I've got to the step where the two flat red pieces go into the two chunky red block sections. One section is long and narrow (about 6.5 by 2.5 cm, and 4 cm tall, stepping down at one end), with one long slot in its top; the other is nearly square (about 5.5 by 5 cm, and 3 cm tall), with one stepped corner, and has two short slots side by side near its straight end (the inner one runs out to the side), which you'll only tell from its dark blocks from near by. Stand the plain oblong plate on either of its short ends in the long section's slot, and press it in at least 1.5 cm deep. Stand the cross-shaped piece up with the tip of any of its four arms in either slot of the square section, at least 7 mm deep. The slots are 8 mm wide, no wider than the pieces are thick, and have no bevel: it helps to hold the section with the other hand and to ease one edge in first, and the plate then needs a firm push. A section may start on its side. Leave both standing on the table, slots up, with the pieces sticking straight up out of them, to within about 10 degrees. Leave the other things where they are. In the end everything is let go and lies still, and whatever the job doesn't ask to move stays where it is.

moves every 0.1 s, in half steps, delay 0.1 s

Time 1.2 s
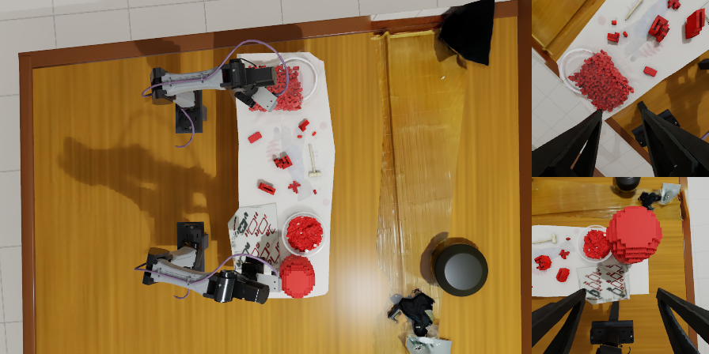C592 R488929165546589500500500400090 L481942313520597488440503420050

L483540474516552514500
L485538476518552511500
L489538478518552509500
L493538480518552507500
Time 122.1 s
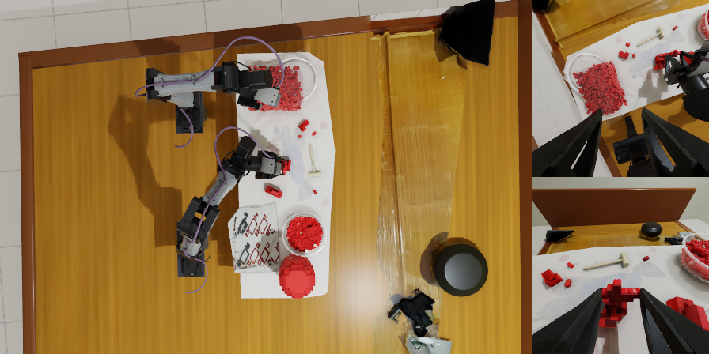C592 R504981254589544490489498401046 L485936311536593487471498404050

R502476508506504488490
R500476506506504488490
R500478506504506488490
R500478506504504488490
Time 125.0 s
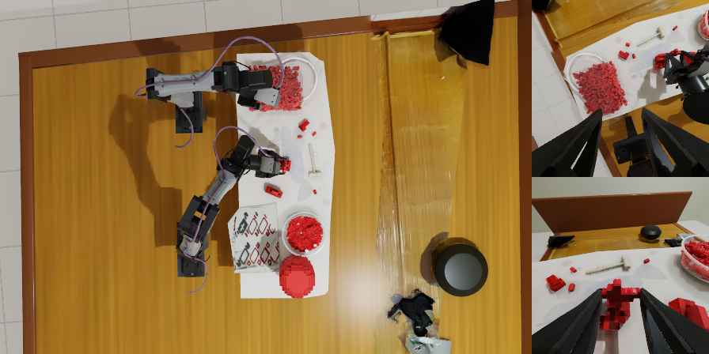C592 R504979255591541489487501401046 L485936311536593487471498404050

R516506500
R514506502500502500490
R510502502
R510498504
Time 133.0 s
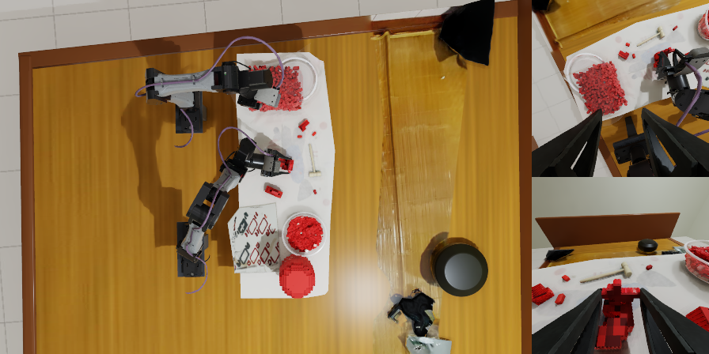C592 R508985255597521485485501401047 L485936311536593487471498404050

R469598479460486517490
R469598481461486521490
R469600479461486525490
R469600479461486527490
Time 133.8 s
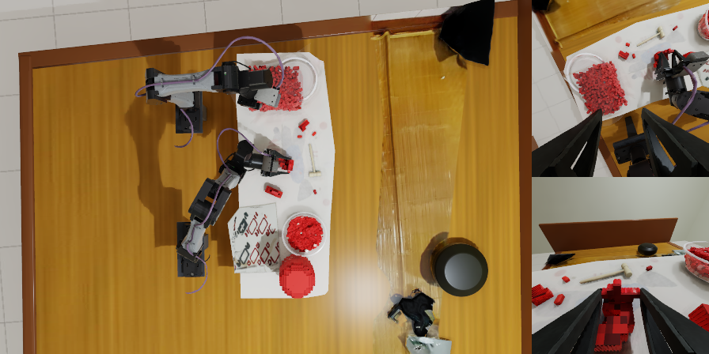C592 R508986255597517485485501401047 L485936311536593487471498404050

R469600479461486529490
R469600479461486529490
R469598479461486529490
R469598479461486529490
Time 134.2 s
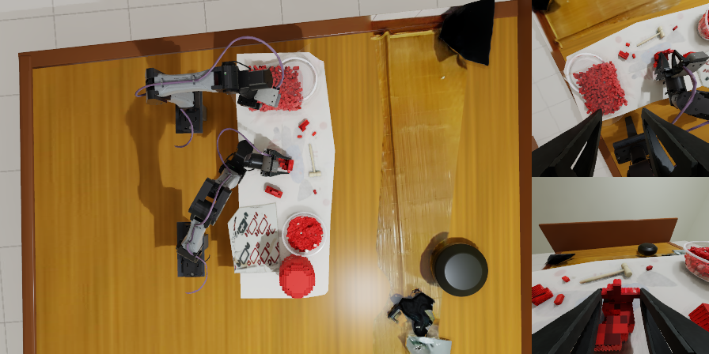C592 R508986255598516485485501401047 L485936311536593487471498404050

R469598479461486529490
R469598479461486529490
R469598479461486529490
R469598479461486529490
R471596479461486529490
R469596479461486529490
R469596479461486529490
R469596479461486529490
R469596479461486529490
R476574483469490523490
R480554487474492517490
R484532490482496511490
R488508494490498504490
R488502494492500502490
R490494496496500500490
R490496496
R490496496
R490496496
R490496496
R490496496
R490498496
R490498494
R494498494
R494498494
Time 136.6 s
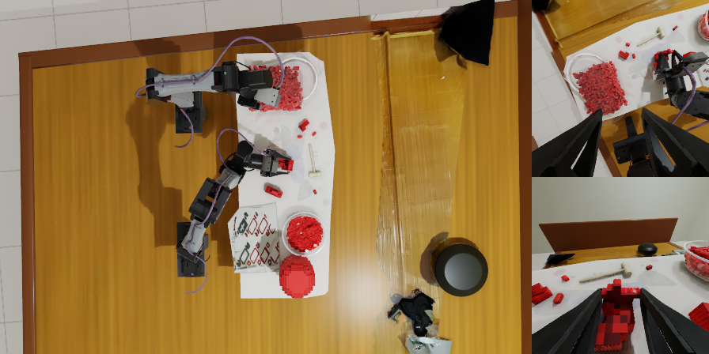C592 R508987255598516485485501401047 L485936311536593487471498404050

R494498494
R494498494
R494498494
R494496494
R494498494
R496498496
R496498498
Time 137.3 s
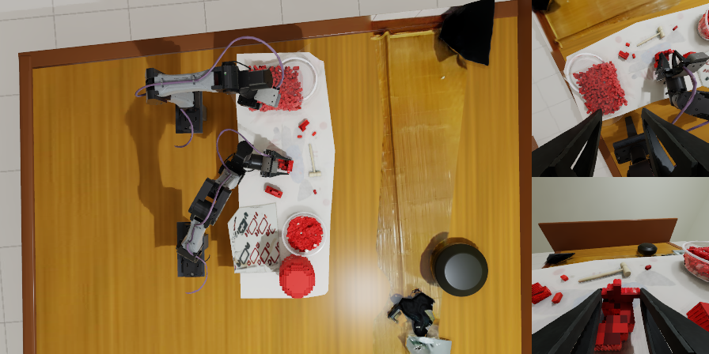C592 R508987255597516485485501401047 L485936311536593487471498404050

R496498498
R496498498
R496498498
R496496498
R496496498
R496496498
R498496500
R498496500
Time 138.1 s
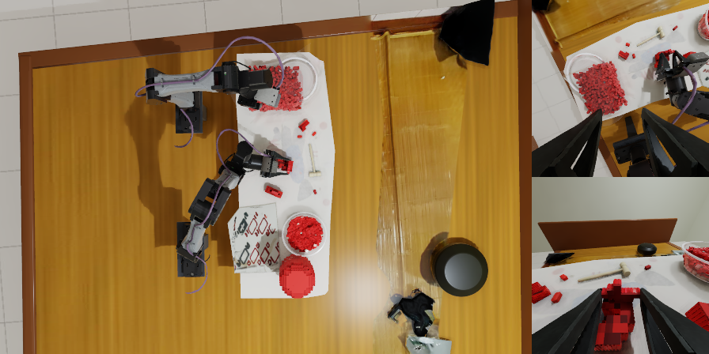C592 R508987255597517485485500401047 L485936311536593487471498404050

R498496500
R500492502502502498522
R504486502506502494522
R504486502506502494520
R506480506510502492500
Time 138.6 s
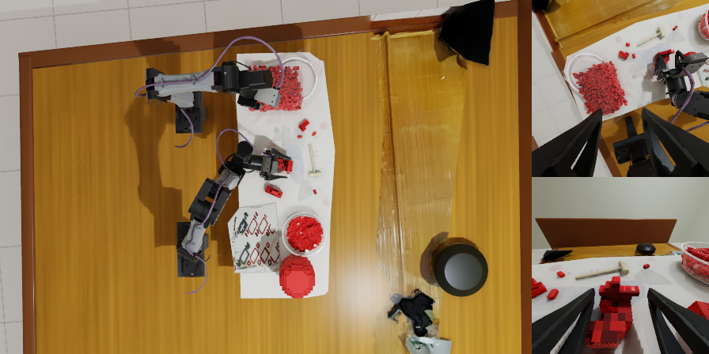C592 R507988254597517484485497401067 L485936311536593487471498404050

R494472508512502492500
R484464510514502492500
R464450513514502492500
R448434515514504492500
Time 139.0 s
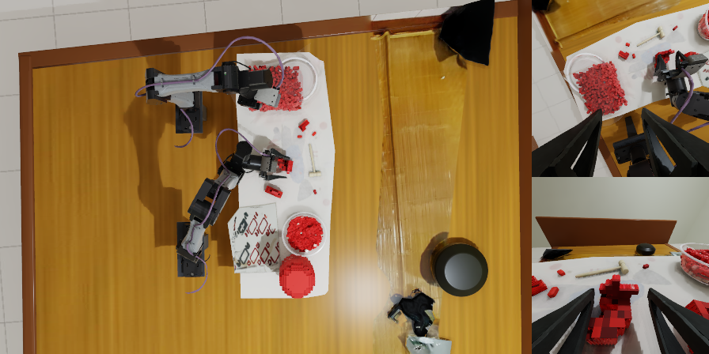C592 R506988254597518485486495401067 L485936311536593487471498404050

R456424513522506503500
R468426507528508515500
R478438497531510525500
R480452495531508533500
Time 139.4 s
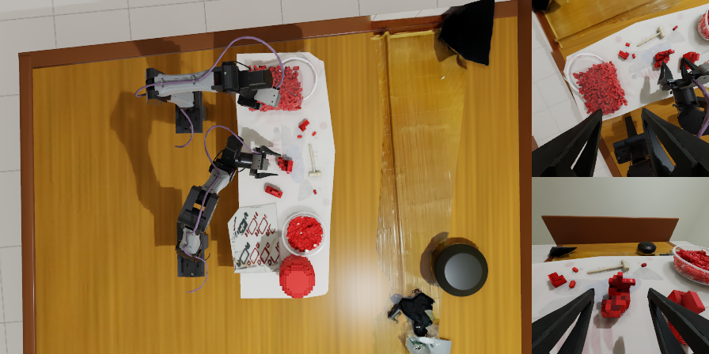C592 R498979256596523487487497401067 L485936311536593487471498404050

R474470489527506539500
R470478487527506541500
R470474489527506541500
R472468491529506539500
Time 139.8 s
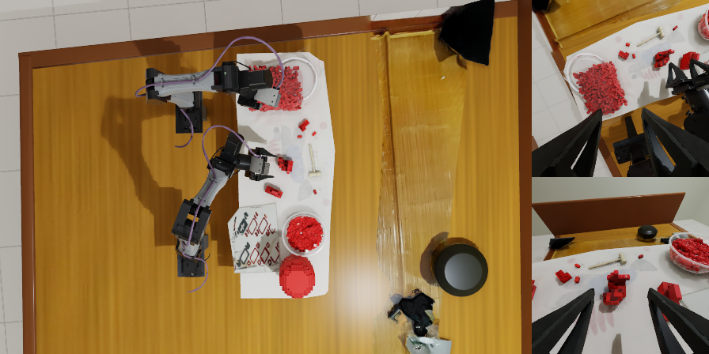C592 R494975255590542487485503401067 L485936311536593487471498404050

R482470497525506527500
R494476500520506513500
R502480506516506504500
R506478512516506500500
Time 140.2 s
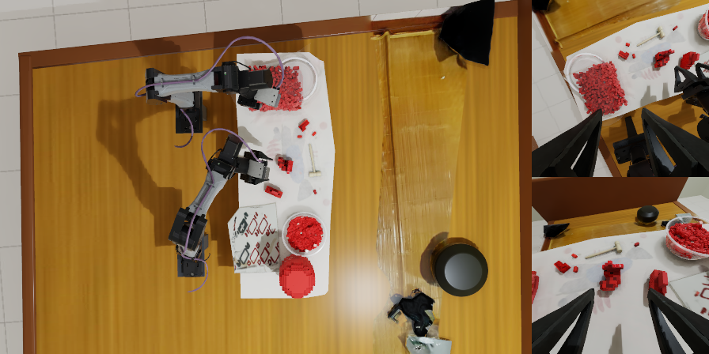C592 R490974252582556488483504402067 L485936311536593487471498404050

R510474514518506495500
R513470518518504493500
R514470518518504491500
R514468518518504491500
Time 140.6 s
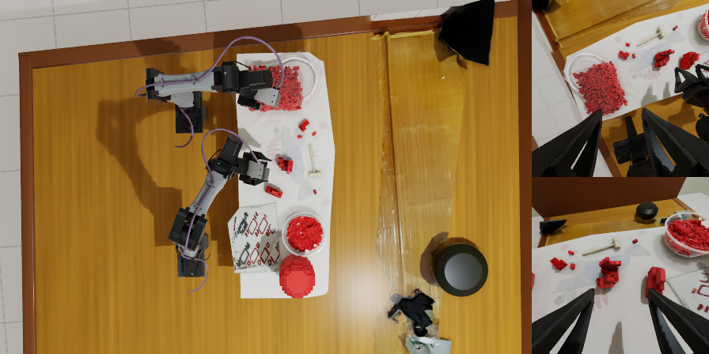C592 R489975251580558487482503402067 L485936311536593487471498404050

R514468518518504491500
R514468518518504491500
R514468518518504491500
R514468518518504491500
R514470518518504491500
R512472516516504494500
R508482510510504496500
R506490506506502498500
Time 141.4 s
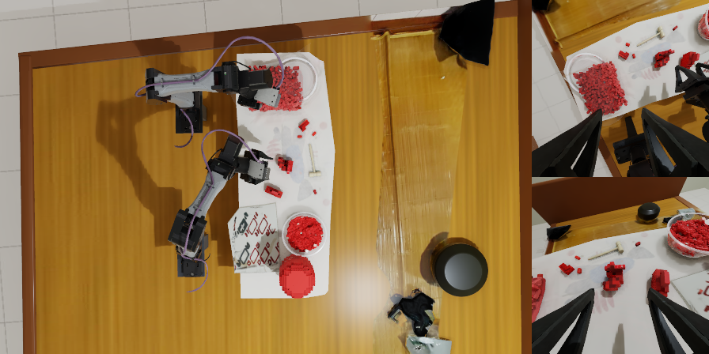C592 R491972253582557490481509402067 L485936311536593487471498404050

R504494504
R504494502
R502496502
R502494502
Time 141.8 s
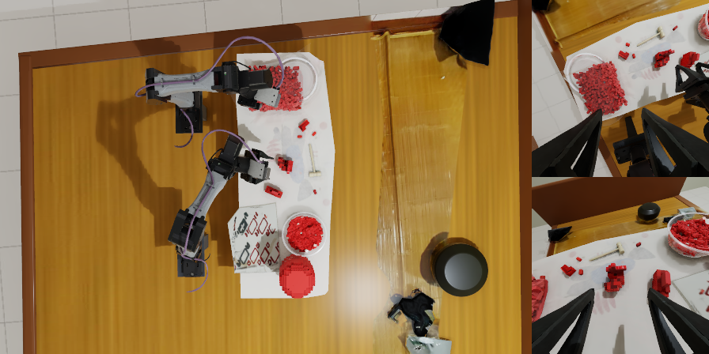C592 R491972253582557490481510402067 L485936311536593487471498404050

R502494504
R502496504
R502496504
R502494504
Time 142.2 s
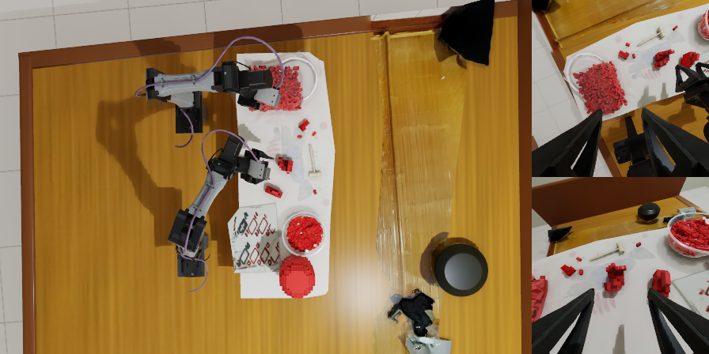C592 R491972253582557490481510402067 L485936311536593487471498404050

R502496504
R502496502
R502496504
R502494504
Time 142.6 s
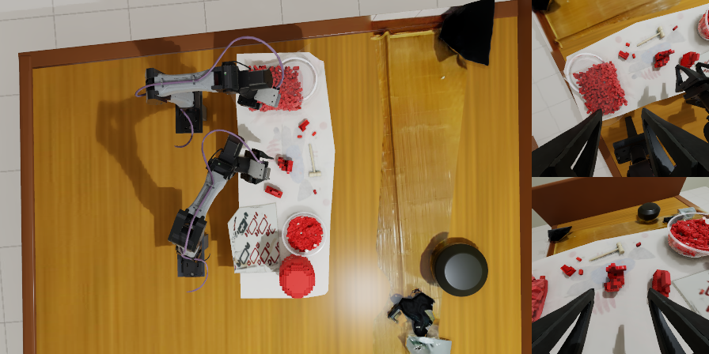C592 R491972253582557490481510402067 L485936311536593487471498404050

R502496504
R502494504
R502494504
R502496504
R502496504
R502494504
R502496504
done
